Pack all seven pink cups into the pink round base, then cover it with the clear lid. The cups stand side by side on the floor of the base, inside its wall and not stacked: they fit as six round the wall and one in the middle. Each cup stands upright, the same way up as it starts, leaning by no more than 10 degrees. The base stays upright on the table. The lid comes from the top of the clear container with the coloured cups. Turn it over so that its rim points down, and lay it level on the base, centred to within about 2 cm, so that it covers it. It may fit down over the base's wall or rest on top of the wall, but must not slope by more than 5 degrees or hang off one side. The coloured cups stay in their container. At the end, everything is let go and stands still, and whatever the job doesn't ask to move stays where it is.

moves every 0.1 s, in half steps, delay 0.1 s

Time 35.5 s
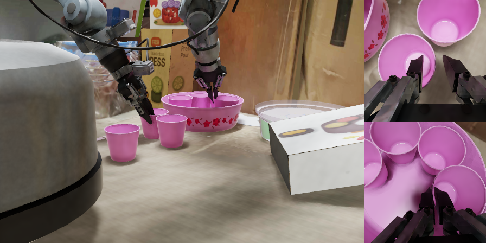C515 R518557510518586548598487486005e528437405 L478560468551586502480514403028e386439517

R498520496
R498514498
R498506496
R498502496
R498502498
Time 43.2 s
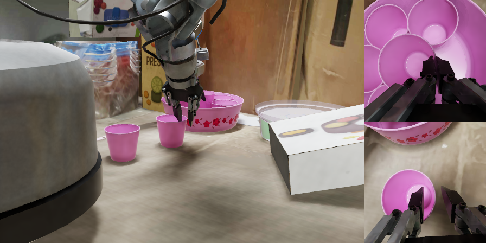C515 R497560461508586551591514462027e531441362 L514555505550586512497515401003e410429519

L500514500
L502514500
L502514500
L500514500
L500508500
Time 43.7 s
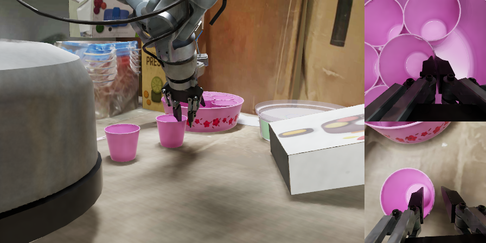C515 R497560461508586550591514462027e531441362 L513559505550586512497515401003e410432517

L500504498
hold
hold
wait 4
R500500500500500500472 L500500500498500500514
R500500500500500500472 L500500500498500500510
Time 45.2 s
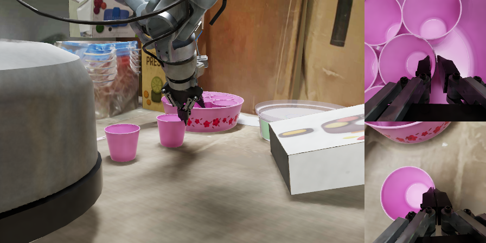C515 R496560461508586550591514462002e531441362 L513559505550586511497514401012e410432517

L489430483498498500500
L479434466494498501500
L481450460494500501500
L472468456494498502500
L461484445492498503500
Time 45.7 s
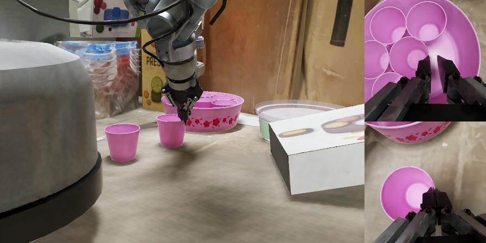C515 R496560461508586550591514462002e531441362 L509546501549587510499512401012e404425522

L457492441492498503500
L455498440490496505500
L453502438490496505500
L453504440492498505500
L453506438492498505500
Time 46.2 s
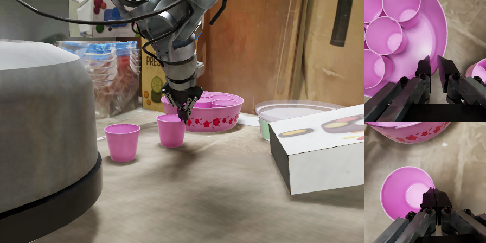C515 R496560461508586550591514462002e531441362 L498545487545589506502506400012e398426523

L451506438490496505500
L451508440490496505500
L453506440492496505500
L451506438490496505500
L451506438490496503500e469524491
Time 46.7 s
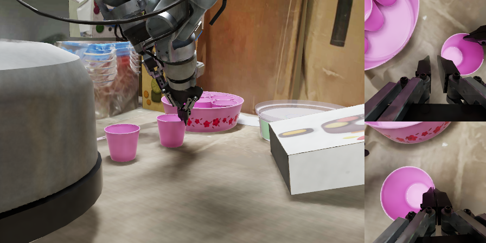C515 R496560461508586550591514462002e531441362 L487546473542591502506500400012e393430522

R502492500 L451508442492496505500e469526489
R502484500 L450506436490496505500
R500478502 L455502440490496505500
R499472506 L451504442492496505500
R501466508 L451506440492496505500
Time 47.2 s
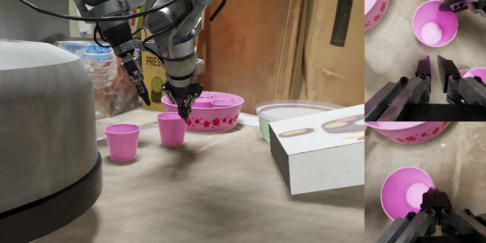C515 R497558460508586550592513462002e532439361 L476548460538592498510493401012e388436519

R501464508 L449508438490498505500
R501456512 L449508442490498505500e466526483
R503450512 L449506444492496505500e464528481
R508444519 L469502463494496502500
R508446521e505486486 L491498485
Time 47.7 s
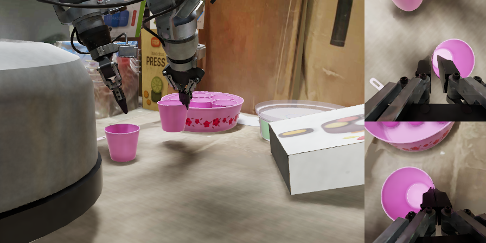C515 R497549461508587549591513462002e534436359 L464550446535593493514487402012e382441516

R512448529e503490490
R515452531
R519458537
R524462542
R528470546
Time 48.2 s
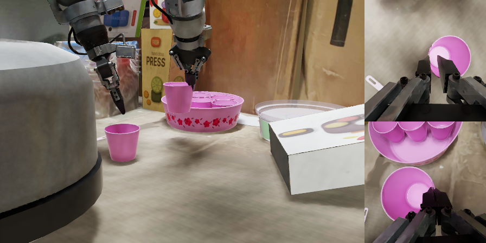C515 R501539467508587549591514462002e536433359 L463550446535593493514487402012e382442515

R530476550
R533484553
R533488553
R533494553e496512524
R535498553e494514525
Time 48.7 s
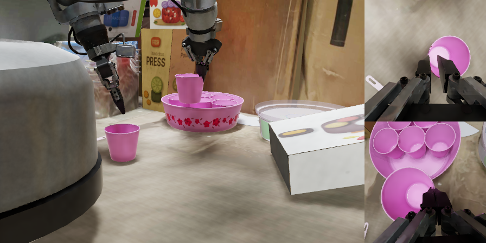C515 R508535478508586550592514462002e537432365 L463549446535593492514487402012e381441515

R532502549
R530504544
R521498534
R516496529
R514498527
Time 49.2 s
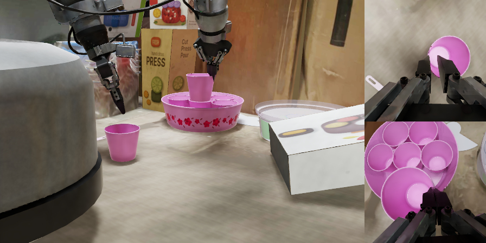C515 R515537487508586550592513462002e536435371 L463549446535593492514487402012e381441515

R514496527
R512496521
R505496516
R505496516
R506496518
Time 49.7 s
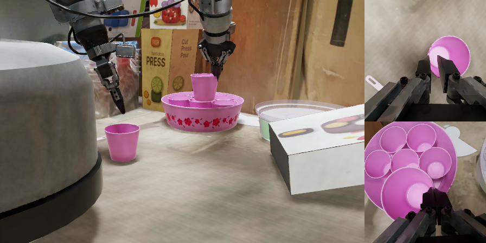C515 R518537491508586550591513462002e536435374 L463549446535593492514487402012e381441515

R508496519
R506496518
R503494512
R501494508e507490507
R499494506e506490505
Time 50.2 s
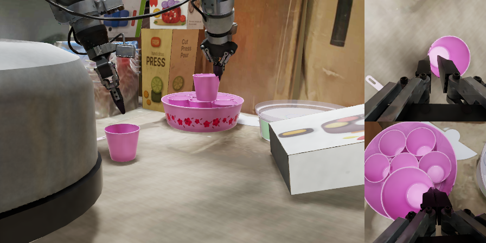C515 R519537494508586550591513462002e536435376 L463549446535593492514487402012e381441515

R498496504
R496496504
R496496504
R498496504
R498496504
hold
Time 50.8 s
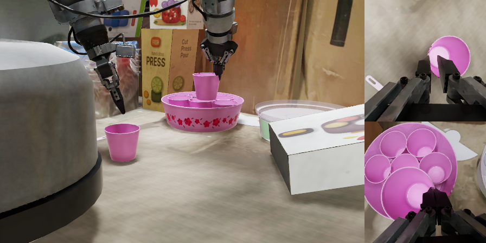C515 R519537494508586550591514462002e536434376 L463549446535593492514487402012e381442515

hold
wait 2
R498524500 L502524498500500500516
R498550500 L504548496500502500516
R497570492 L498556498502502502512
R499568488 L494546502
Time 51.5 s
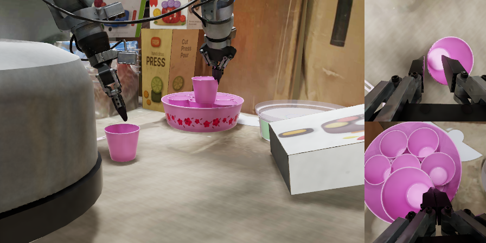C515 R519542496507586551592515463002e535436378 L465554445536593492513486402026e382443514

R499558492498502500498 L496536500
R501548492 L498520500
R501540492 L496510500e494508495
R501534492 L498504498e494506495
R499528494e488518497
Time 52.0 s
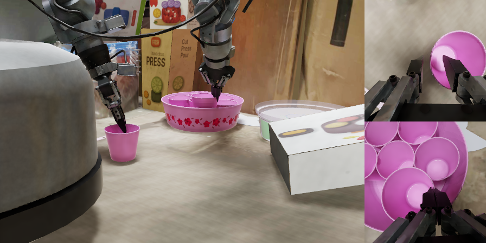C515 R518553495508586551591515462002e532441381 L464560445535593492513487402028e383446512

R499522494e488516495 L500502504
R499518494 L500502504
R502518496
R502518498
R502520496
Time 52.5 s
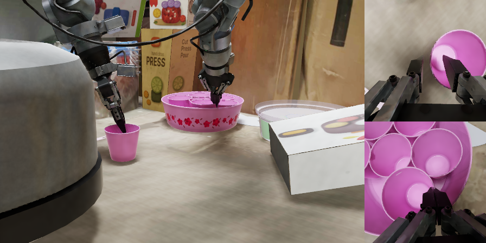C515 R518557495508586551591515462002e530443381 L464560445535593492513487402028e383446512

R501514494
R499510494
R500506496
R500504496
R499504494
R499504494
R500504496
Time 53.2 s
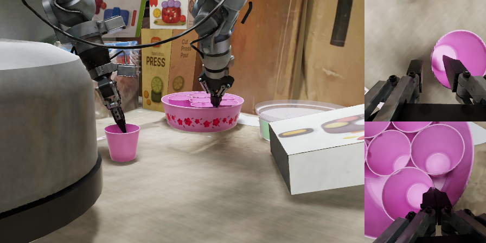C515 R518559495508586551591515462002e529444382 L464560445535593493513487402028e383446512

R502502498
hold
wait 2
R502502498500500500514 L500500500500500500472
R502502498500500500510 L500500500500500500472
R500500500500500500508 L500500500500500500483
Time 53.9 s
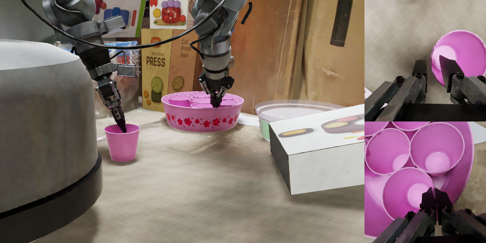C515 R518559495508586550591514462007e529444382 L464560445535593493513487402010e383446512

hold
hold
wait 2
R500470498
R502442496500498496500
R511428491498496482500 L498474500
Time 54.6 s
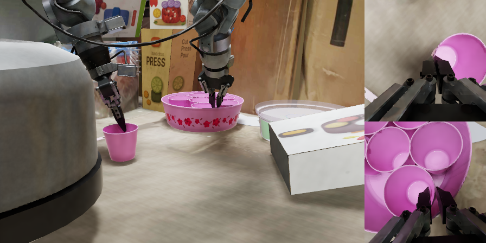C515 R518556493508586550591513462011e530443381 L464560445535593493513487402003e383446512

R513430485496492472500 L500446502
R506454479494490472500 L506426505498496498498
R506472481494490474500 L511422511498494498498
R506484481494492478500 L507438511
R508490481494494478500 L514444523500492498498e477486508
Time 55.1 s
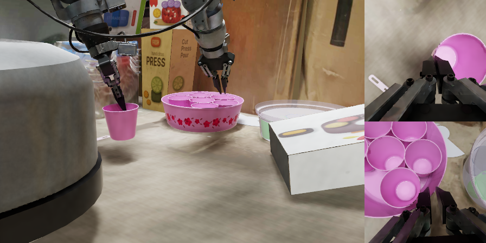C515 R522545488525585546594490467011e533439378 L464547447535594493516487402003e380441515

R512492479494494476500 L515444537500486500498e473486508
R507494483494494480500 L517448537498486498498
R505498484494492480500 L522462544500484498498
R509500483494492476500 L523474560500480500498
R506502481494494478500 L527478560500480498498
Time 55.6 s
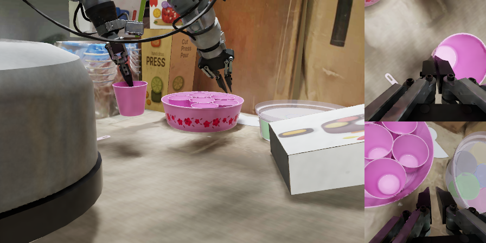C515 R526544483540581544591470473011e533439379 L468536456535594497528487405003e376438518

R502502482494494480500 L528488568502478498498
R506504477494492478500 L526498570502476500498
R504504480494492478500 L526502574502476500498
R504506478492494479500e496502520 L526504574500478500498e490506495
R508506479492494477500e496502524 L524504574500476500498e489510493
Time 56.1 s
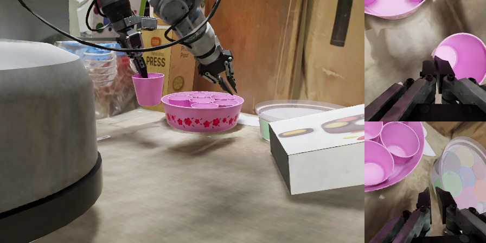C515 R529544478553574542585451480011e532441381 L475534472535593504545487412003e375436519

R512502481494494476500 L524506572500476500498
R514502481494494476500 L524506570500476500498
R510506479494494476500 L526506572502476500498
R508506477494494478500 L528504570502478500498
R510506477492494479500e493506515 L528504570500476500498
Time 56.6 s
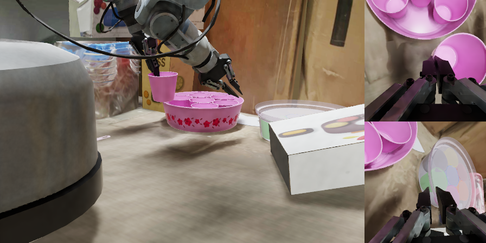C515 R532544473565563542573433487011e530443384 L481536490533594511562487423003e375438518

R512506477492494477500e491506517 L528504574500476500498e509516491
R510504481494492476500 L528504572502476500498e509518489
R514504477492492473500 L524506566500476500498
R514506473492492473500 L521506556500480500498
R508506481494494480500 L514502545502486500498
